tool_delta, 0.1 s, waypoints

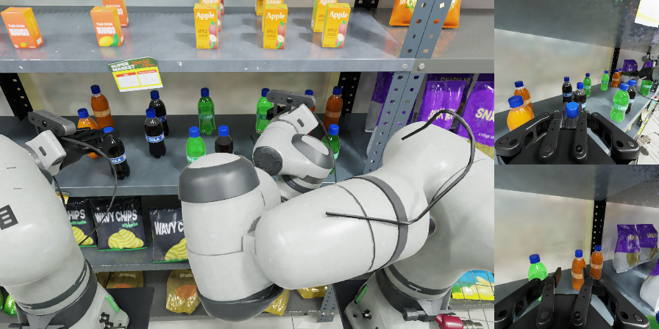R 158 536 899, 31 17 93, 95 1 -32, 50. L -353 537 764, 53 17 83, 84 -1 -54, 27. Camera 690, 1 64 77, 100 -2 0

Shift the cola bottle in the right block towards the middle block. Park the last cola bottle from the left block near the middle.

R505505519499500500501 L500501500500500500473
